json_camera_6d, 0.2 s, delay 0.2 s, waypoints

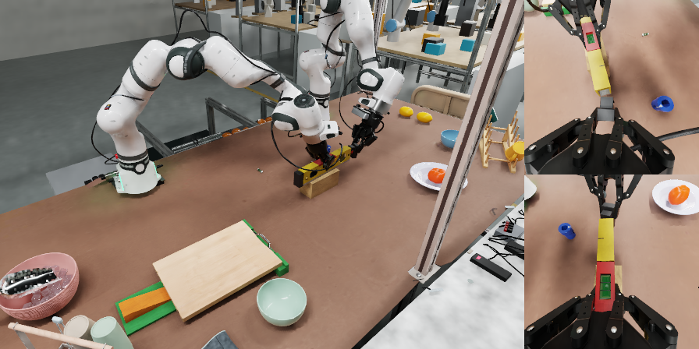R 252 -37 1418, 33 60 73, 66 41 -63, 33. L 410 -115 1520, -41 86 32, -42 -48 77, 34. Camera 857, -1 -84 -55
{"right": {"position": [0.252, -0.037, 1.418], "rotation": [0.677, -0.690, 0.257, 0.659, 0.412, -0.630], "gripper": 0.033}, "left": {"position": [0.410, -0.115, 1.520], "rotation": [-0.813, -0.181, -0.554, -0.417, -0.485, 0.769], "gripper": 0.034}}

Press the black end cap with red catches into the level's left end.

{"right": {"position": [0.252, -0.037, 1.418], "rotation": [0.679, -0.687, 0.258, 0.657, 0.413, -0.630], "gripper": 0.000}, "left": {"position": [0.404, -0.115, 1.517], "rotation": [-0.817, -0.170, -0.551, -0.416, -0.488, 0.767], "gripper": 0.000}}
